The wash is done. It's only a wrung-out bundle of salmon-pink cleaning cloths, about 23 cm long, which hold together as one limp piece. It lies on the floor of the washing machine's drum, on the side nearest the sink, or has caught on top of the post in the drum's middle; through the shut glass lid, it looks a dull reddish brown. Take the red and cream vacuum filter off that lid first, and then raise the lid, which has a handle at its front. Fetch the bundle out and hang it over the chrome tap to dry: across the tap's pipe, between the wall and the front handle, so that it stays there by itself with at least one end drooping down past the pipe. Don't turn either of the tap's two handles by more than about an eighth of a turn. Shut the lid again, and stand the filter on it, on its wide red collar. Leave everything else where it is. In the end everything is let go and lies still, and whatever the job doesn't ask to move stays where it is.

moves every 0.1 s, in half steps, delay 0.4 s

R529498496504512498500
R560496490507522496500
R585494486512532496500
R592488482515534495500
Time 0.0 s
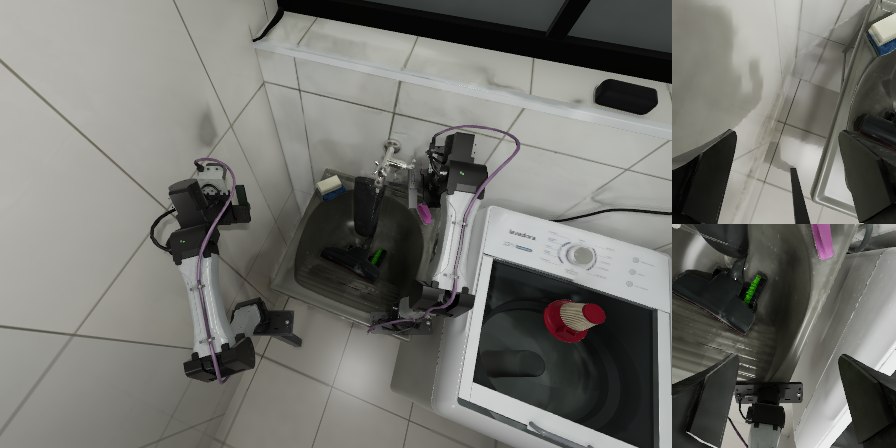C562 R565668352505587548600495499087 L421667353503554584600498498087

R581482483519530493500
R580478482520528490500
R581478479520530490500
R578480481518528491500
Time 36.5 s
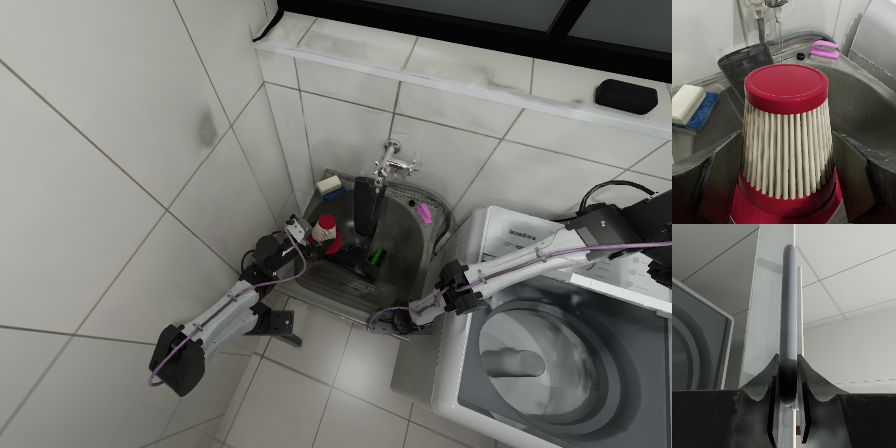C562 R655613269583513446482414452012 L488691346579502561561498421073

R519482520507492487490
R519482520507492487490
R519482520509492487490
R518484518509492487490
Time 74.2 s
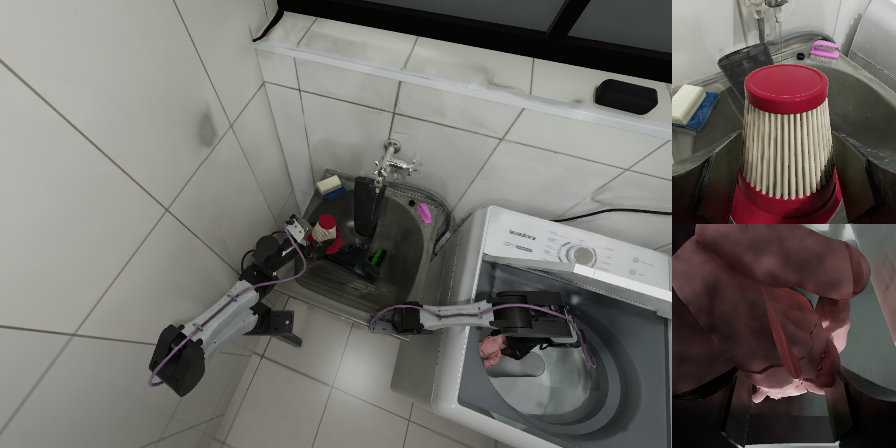C562 R635762266490600502548507412055 L488691346579502561561498421073

R533418521512540496490
R536418513508544498490
R537420506506548499490
R536432491503552501490
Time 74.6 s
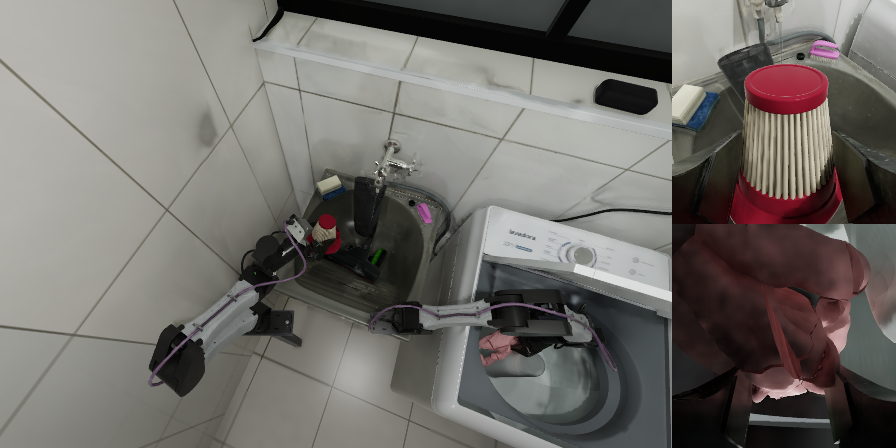C562 R640753269494600508535509407055 L488691346579502561561498421073

R532448479501554502490
R526470467499554507490
R523490461497552511490
R522512455493552513490
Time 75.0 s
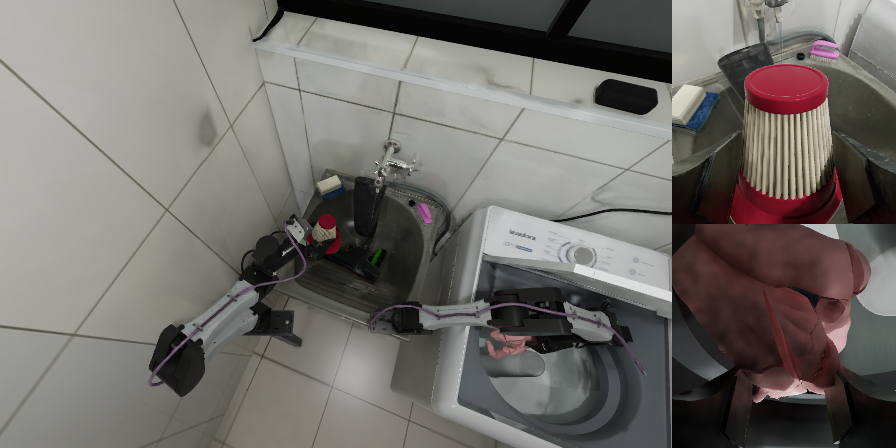C562 R647740271500600510517510402055 L488691346579502561561498421073

R519526450492550515490
R508532458494538514490
R509532455492534511490
R508532458492532511490
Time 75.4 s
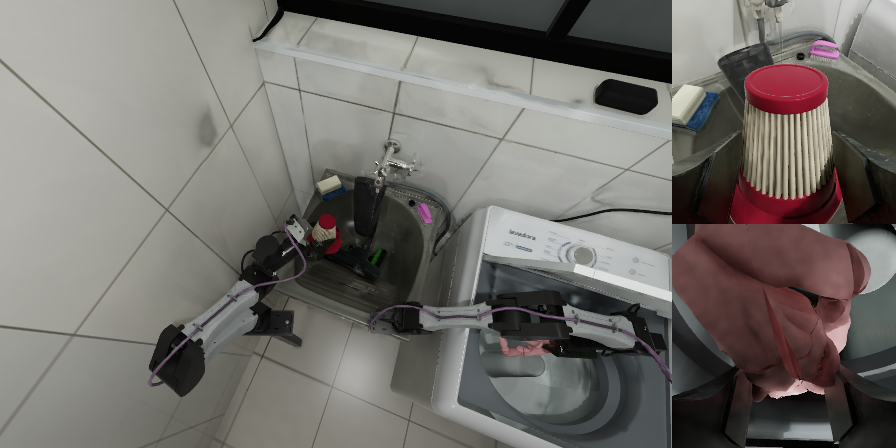C562 R653729267506600508493509401055 L488691346579502561561498421073

R514532457491530509490
R513534460493526508490
R506536463493522508490
R504536464493520508490
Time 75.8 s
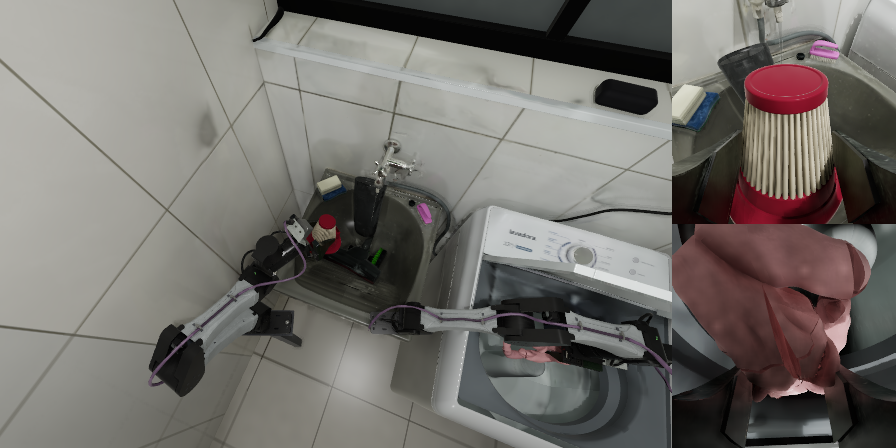C562 R655728262503600505475505403055 L488691346579502561561498421073

R507536465493518508490
R509536464494518505490
R509538464494520505490
R506538468495516507490
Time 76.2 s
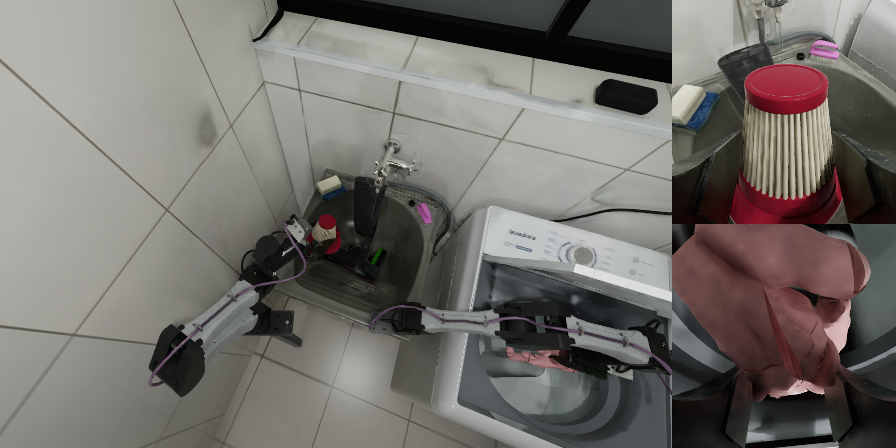C562 R656728259503600501464502407055 L488691346579502561561498421073

R506536472495512507490
R504538478496508506490
R499536480496506506490
R500536482498504505490
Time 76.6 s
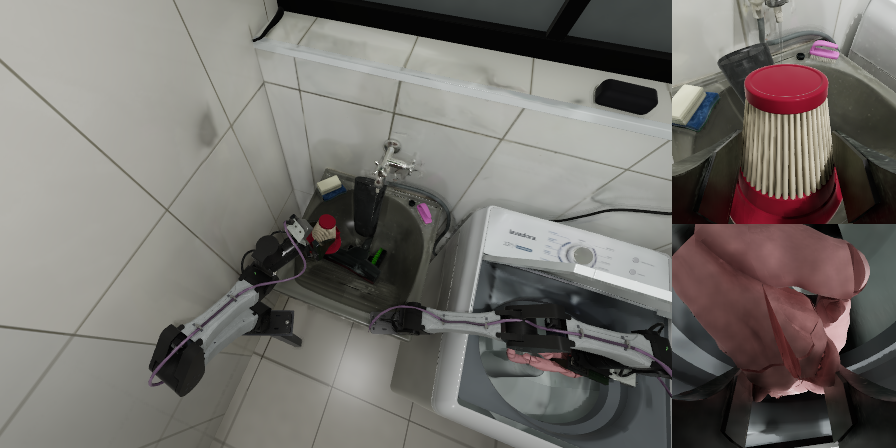C562 R657728257502600499458500409055 L488691346579502561561498421073

R500536482498504505490
R501534484498504505490
R503526487
R505512493
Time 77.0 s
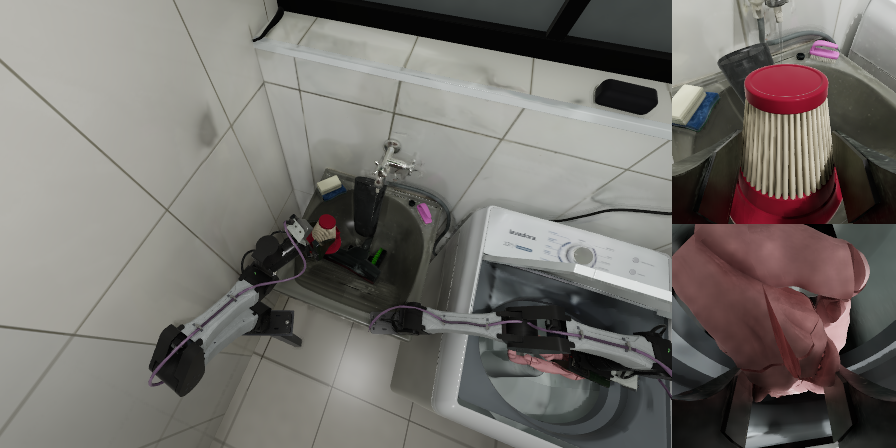C562 R658728256502600498455499411055 L488691346579502561561498421073

R510500497
R511496499
R508496498
R506496499
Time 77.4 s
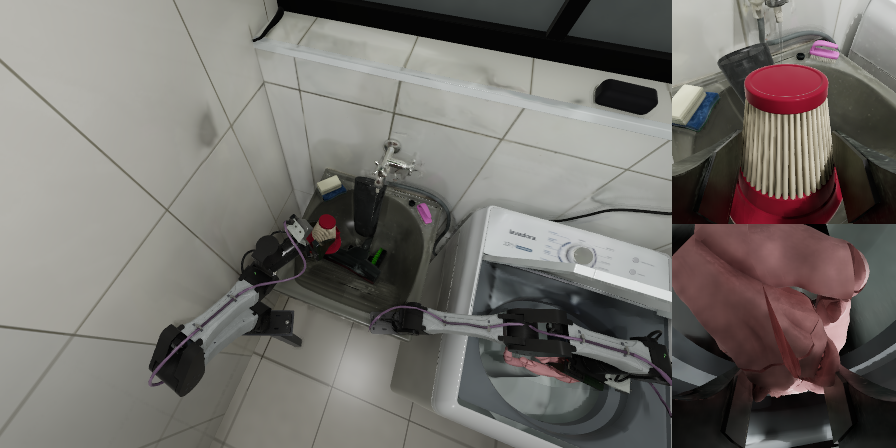C562 R656733254497600498454497411055 L488691346579502561561498421073

R504494500
R503494501
R501494502
R501494502
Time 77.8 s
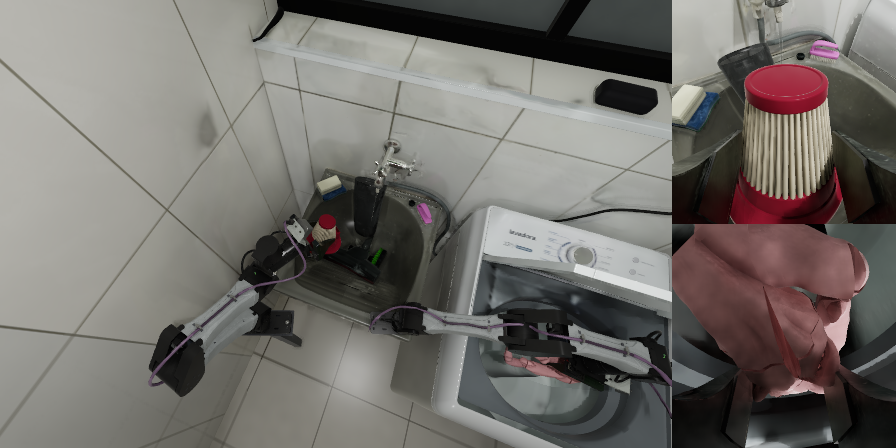C562 R657733254498600497454497412055 L488691346579502561561498421073

R501494502
R500496500
R500496500
R500496500
R501496502
R500496500
R500496500
R500496500
R500496500
R500508500490498503490
R502522499479498506490
R501536497470500511490
R498548501464500514490
R494560501462500517490
R489572497460502523490
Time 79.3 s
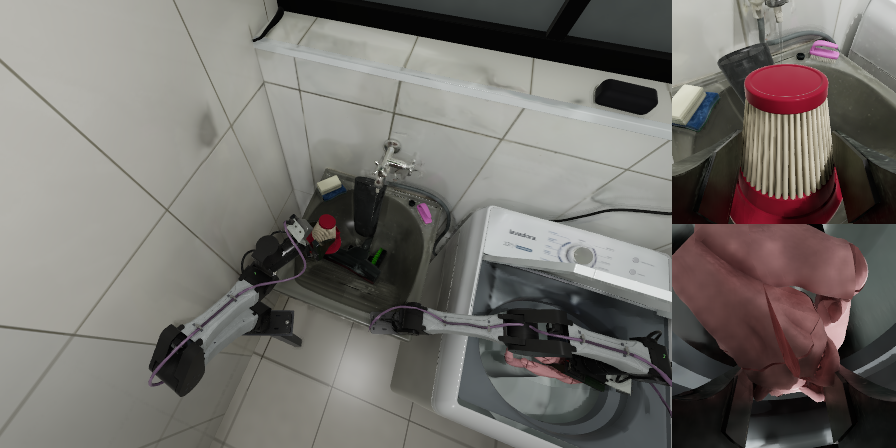C562 R657733253499600495453495412054 L488691346579502561561498421073

R485578492464502523490
R484582490468504521490
R488572490477502516490
R487564491484502513490
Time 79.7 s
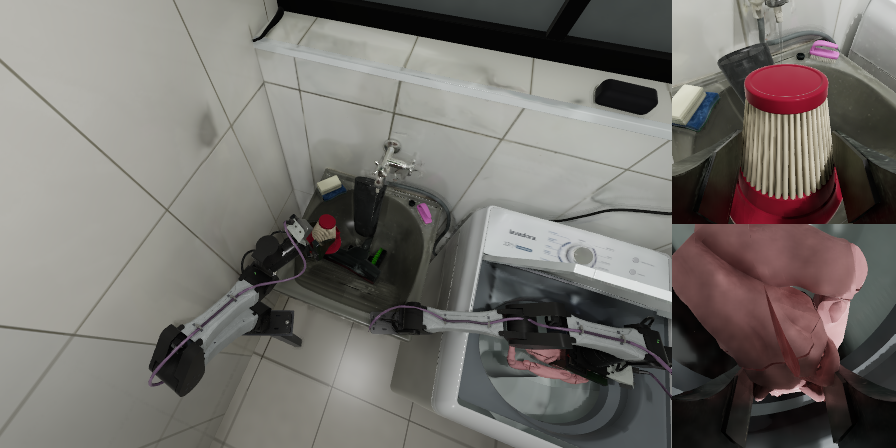C562 R659734253497598479454480413054 L488691346579502561561498421073

R486564494488500513490
R483562497493500513490
R484560499493500513490
R483562502496500513490
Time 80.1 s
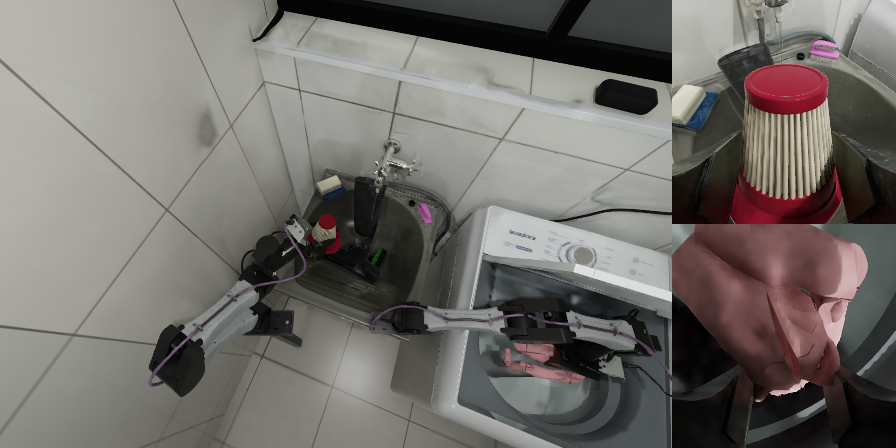C562 R659741253493594467455468417054 L488691346579502561561498421073

R481562503496498513490
R479564504497498515490
R478558505497498515490
R480550506496498513490
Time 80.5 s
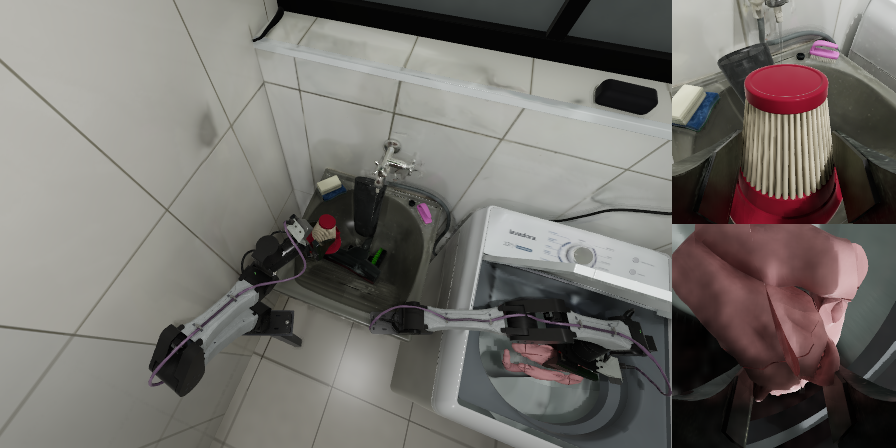C562 R660743252493593465454466418054 L488691346579502561561498421073

R480546506496498513490
R479544504496498513490
R479544504497498513490
R479542504497498513490
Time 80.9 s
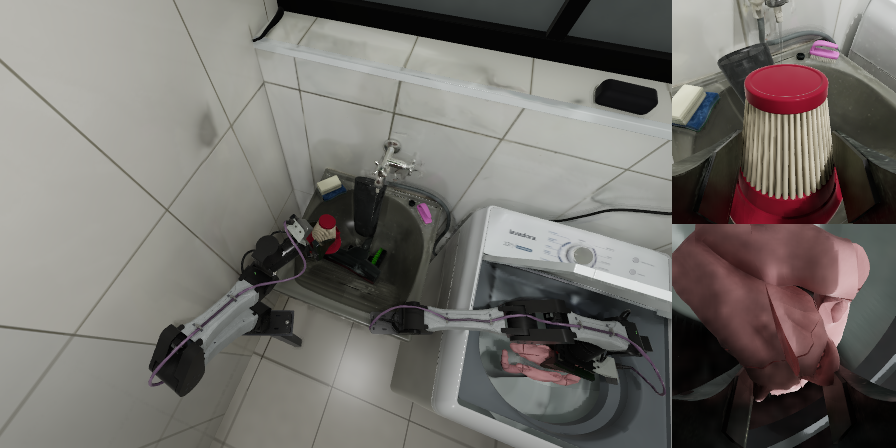C562 R660746252492593465454466418054 L488691346579502561561498421073

R482540505497500513490
R486536503500500509490
R487530502502500508490
R488530504504502507490
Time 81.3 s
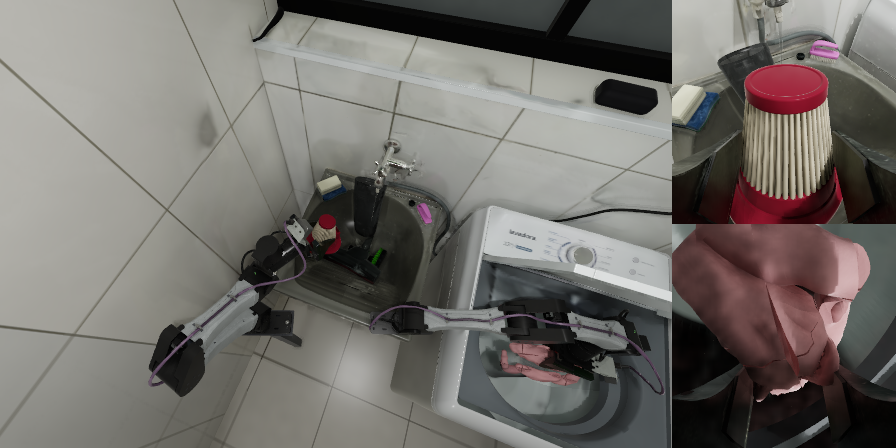C562 R659747252492593464455464418054 L488691346579502561561498421073

R488530504504502507490
R492516502503502505490
R496502502501500502490
R496504502501500502519
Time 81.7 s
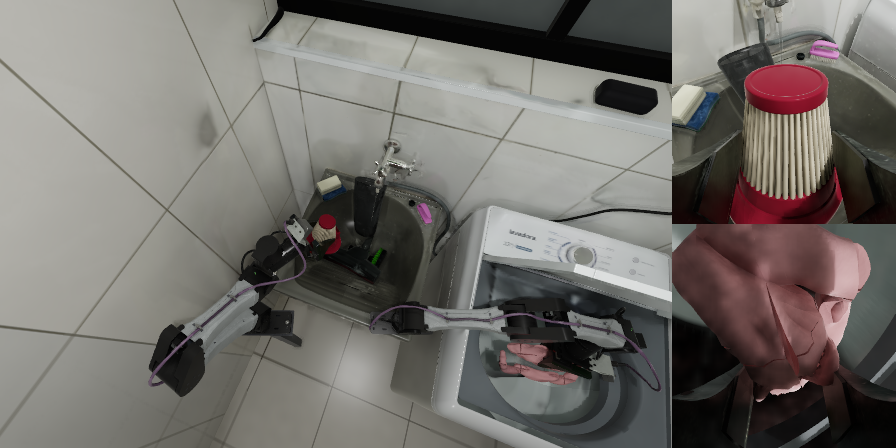C562 R659748252491592462456462419054 L488691346579502561561498421073

R496504502502500504519
R496504502502500504514
R496504502
hold
R501496502
R500480504504500500500
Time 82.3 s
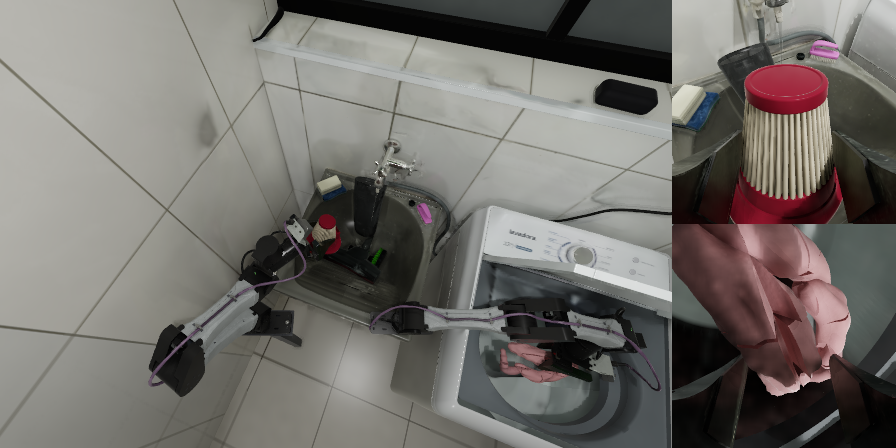C562 R659748252490592462456462419071 L488691346579502561561498421073

R502464508508500498500
R501450511512500494500
R498440514515500490500
R496436513518496478500
